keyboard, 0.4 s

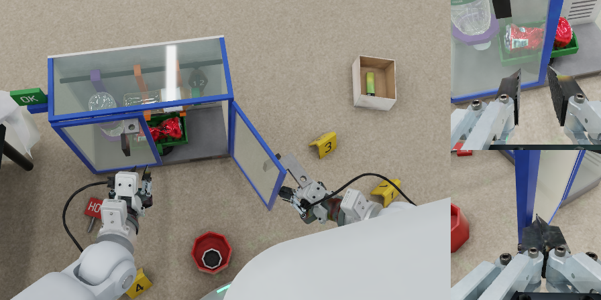R 111 1010 280, -74 54 41, 47 -2 88, 0. L -195 1008 331, 6 55 83, 100 1 -8, 26. Camera 1172, 0 94 35, 100 0 0

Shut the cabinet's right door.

R> a83 f1 s20 e9 L> a47 f33 s24 k15 e3 j2 z65
